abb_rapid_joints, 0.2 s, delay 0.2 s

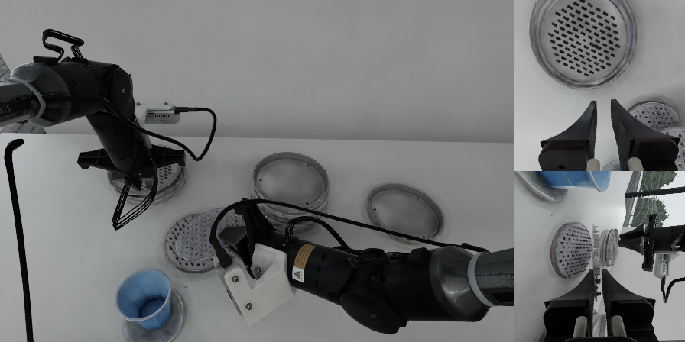R joints 54 107 -42 -1 -34 -90, 276 73 96, 54 73 -42, 25 34 91, 10. L joints -9 107 -79 1 55 -16, 393 235 87, 19 2 -98, 8 -100 0, 16. Camera 23 48 496, 70 -3 -71, -1 -100 3
T_ROB_R: MoveAbsJ [53.9,107.0,-41.9,-1.1,-34.2,-90.0], vmax, fine, tool0;
T_ROB_R: g_MoveTo 10.4;
T_ROB_L: MoveAbsJ [-8.7,106.7,-78.5,0.6,55.3,-15.9], vmax, fine, tool0;
T_ROB_L: g_MoveTo 15.7;

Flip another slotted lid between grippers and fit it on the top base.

T_ROB_R: MoveAbsJ [49.2,98.7,-42.8,-3.2,-25.9,-88.3], vmax, fine, tool0;
T_ROB_R: g_MoveTo 0.0;
T_ROB_L: MoveAbsJ [-2.8,110.9,-84.5,-0.6,56.5,-9.9], vmax, fine, tool0;
T_ROB_L: g_MoveTo 16.3;
